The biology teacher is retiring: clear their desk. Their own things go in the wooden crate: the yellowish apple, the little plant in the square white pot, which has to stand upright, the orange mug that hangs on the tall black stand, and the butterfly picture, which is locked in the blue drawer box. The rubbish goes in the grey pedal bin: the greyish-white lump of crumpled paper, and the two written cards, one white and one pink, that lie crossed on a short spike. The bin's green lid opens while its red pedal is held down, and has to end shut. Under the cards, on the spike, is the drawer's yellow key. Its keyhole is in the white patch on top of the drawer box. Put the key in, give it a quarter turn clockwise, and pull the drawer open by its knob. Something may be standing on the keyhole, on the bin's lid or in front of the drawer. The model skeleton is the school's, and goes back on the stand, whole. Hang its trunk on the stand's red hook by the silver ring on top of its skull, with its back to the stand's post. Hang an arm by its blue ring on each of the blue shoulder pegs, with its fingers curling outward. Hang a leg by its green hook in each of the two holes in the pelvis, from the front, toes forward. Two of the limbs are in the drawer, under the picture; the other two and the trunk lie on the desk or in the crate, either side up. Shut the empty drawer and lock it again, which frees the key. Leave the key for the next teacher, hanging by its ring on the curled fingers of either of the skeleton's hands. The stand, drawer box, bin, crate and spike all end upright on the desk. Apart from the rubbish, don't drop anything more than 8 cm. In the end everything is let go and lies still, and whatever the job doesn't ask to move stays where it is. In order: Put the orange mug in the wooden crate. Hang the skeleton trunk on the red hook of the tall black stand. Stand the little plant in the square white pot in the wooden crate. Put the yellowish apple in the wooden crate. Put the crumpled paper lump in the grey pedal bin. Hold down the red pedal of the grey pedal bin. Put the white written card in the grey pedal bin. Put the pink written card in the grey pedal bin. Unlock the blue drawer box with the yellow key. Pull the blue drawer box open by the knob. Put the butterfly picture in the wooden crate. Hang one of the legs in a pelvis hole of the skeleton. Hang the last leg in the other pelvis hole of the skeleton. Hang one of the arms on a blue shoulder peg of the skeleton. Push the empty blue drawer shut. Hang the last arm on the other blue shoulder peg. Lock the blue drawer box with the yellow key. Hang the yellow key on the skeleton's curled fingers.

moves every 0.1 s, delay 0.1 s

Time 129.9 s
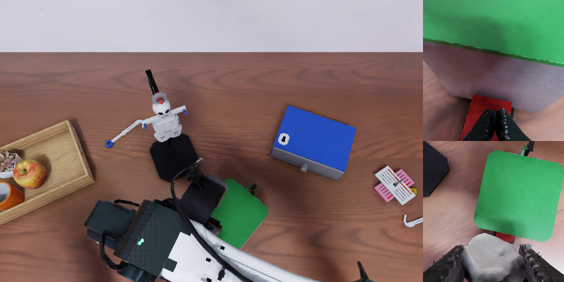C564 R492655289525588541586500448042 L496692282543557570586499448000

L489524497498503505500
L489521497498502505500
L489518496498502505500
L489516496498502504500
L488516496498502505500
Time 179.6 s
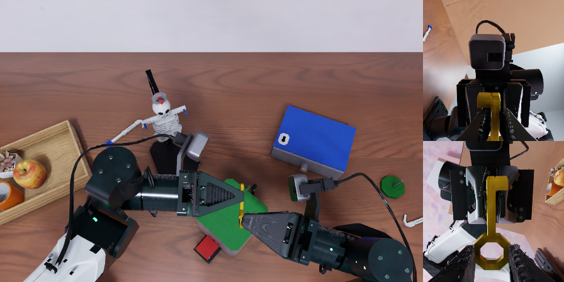C564 R509631282405490528497597525027 L511629289600505496504404472005

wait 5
R500499500500499500528
R500499500500499500528
R500499500500499500517
hold
hold
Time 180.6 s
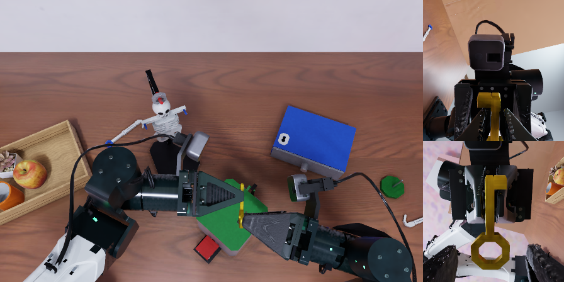C564 R509631282404490527497597525053 L511629290600505496504404473005

hold
R511499501501503500500
R521499501502505500500
R525502502500505500500
R524505500498502500500
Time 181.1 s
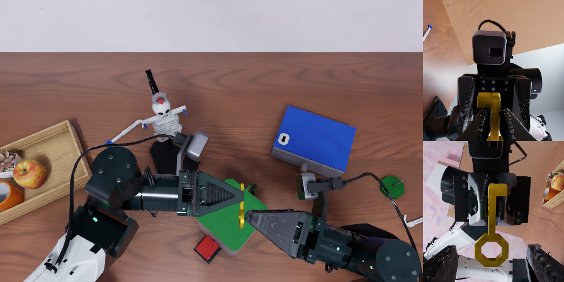C564 R514630284406490532499596528053 L511629290600505496504404473005

R518502509497503502500
R514498518496505504500
R506496535495510506500 L499501503500494498496
R502492547497515507500 L498501506501488496496
R499483553500519507500 L497502514499479493496
